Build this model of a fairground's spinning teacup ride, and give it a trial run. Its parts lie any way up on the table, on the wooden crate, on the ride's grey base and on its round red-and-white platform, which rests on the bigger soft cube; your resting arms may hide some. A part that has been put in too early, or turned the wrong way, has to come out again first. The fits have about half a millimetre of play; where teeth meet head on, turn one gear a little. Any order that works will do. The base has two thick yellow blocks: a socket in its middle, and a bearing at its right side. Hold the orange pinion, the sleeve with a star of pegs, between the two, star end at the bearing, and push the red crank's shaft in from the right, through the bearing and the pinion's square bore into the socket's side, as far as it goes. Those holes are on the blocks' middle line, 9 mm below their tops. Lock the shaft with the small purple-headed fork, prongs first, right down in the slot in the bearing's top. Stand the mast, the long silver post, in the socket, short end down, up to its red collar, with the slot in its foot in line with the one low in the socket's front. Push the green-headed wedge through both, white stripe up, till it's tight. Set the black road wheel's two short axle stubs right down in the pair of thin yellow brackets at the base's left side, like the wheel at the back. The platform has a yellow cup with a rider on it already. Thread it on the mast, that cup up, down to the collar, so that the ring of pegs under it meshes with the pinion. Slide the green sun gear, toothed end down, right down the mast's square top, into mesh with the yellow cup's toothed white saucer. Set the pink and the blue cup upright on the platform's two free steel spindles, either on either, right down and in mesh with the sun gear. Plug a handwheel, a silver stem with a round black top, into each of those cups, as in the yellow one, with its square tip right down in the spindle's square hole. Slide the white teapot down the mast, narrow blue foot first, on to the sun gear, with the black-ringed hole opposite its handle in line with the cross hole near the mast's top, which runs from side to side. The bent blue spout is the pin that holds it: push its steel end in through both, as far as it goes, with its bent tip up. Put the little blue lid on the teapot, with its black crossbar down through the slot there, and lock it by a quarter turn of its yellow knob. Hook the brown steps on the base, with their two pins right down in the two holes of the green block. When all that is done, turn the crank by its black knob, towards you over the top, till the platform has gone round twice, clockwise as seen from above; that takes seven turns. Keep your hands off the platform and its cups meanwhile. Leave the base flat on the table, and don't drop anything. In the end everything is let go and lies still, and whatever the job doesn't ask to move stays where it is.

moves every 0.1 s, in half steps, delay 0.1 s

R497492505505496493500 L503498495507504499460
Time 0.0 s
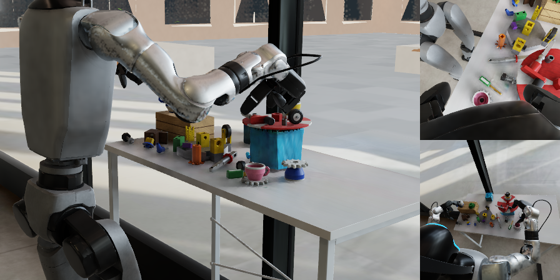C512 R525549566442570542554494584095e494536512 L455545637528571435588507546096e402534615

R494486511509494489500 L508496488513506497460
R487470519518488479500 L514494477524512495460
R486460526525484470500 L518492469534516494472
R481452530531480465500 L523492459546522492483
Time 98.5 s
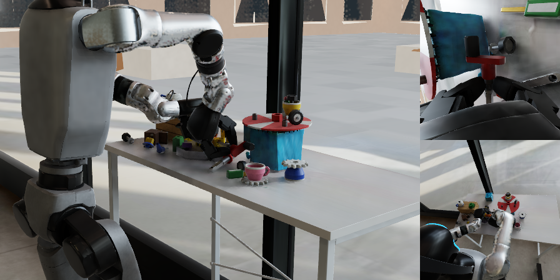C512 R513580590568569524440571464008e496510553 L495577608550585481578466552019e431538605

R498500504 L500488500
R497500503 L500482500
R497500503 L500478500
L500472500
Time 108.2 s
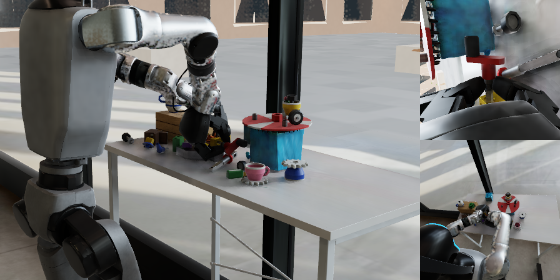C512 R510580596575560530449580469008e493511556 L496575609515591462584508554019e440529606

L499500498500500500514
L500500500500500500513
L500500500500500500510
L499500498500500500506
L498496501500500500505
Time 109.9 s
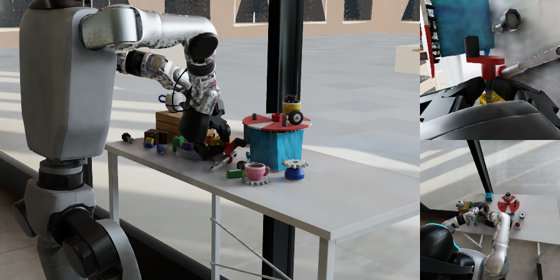C512 R509580596574560530448580469008e493511556 L493568612514591461584509553021e437525611

L502494506
L502496506
L501498504
hold
hold
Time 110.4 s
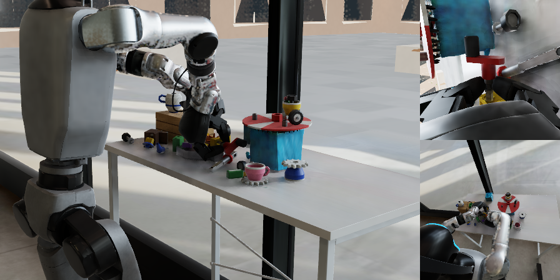C512 R509580596574560530448580469008e493511556 L494567613515591462584509554021e437525611

hold
R497500503497500503496
R497500505495500507496
R495500507494500511496
R495500507493502514496
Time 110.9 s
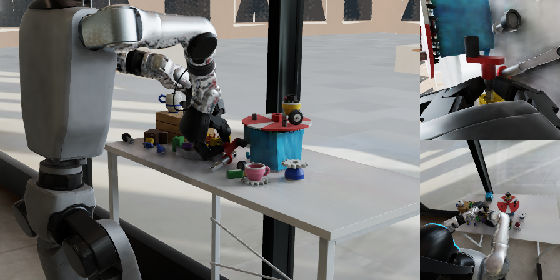C512 R509580597573562529447578467008e493512556 L494567613515591462584509554021e437525611

R494500505493500514496
R494500505493500514496
R494500505492500512496
R495500507494500511496
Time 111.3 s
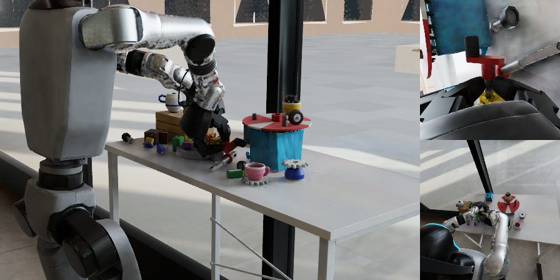C512 R508579598568569525441572464008e491513558 L494567613515591462584509554021e437525611

R497500505494500508496
R498500504495500507496
R497500503
hold
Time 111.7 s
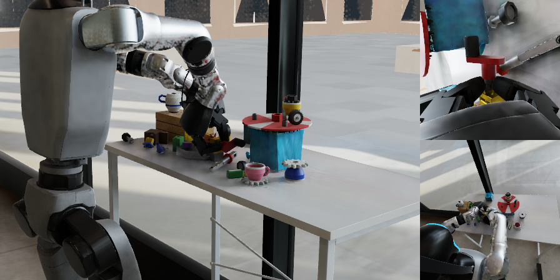C512 R508579598565572523438568462008e490514559 L494567613515591462584509554021e437525611

hold
hold
R498500501500500500515
R498500501500500500515
R500500500500500500511
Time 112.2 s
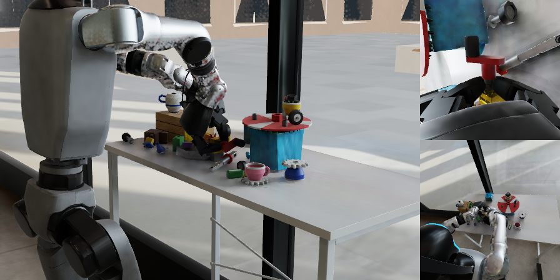C512 R508579598565573523437568462009e490514559 L494567613515591462584509554021e437525611

R500500500500500500507
R498500501500500500506
R498500501500500500505
R498500501500500500505
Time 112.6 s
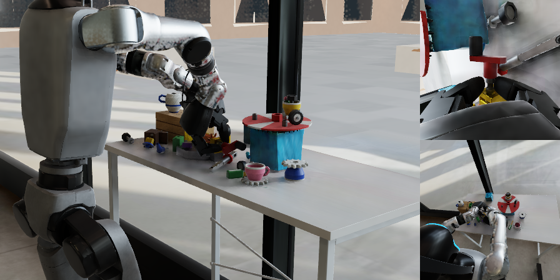C512 R508579598565572523437568462012e490514559 L494567613515591462584509554021e437525611

R500500500501500502505
R500500500501500502505
R498500501501500502505
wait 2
R493496498
R489490496
R482484495
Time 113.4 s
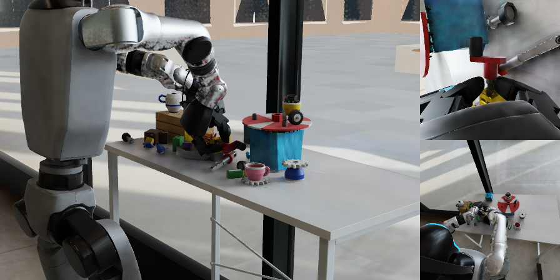C512 R508579598565573523437568462012e490513559 L494567613515591462584509554021e437525611

R481480493
R479476489503502503500
R481472487507504505500
R487464488518510511506
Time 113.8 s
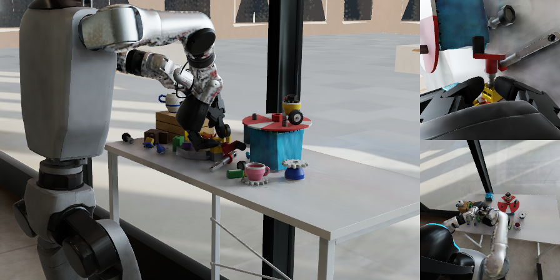C512 R505575596565572524436569465013e493508556 L494567613515591462584509554021e437525611

R489460491527514516506
R491454492538520522506
R489452494544522526505
R489458494551524527505
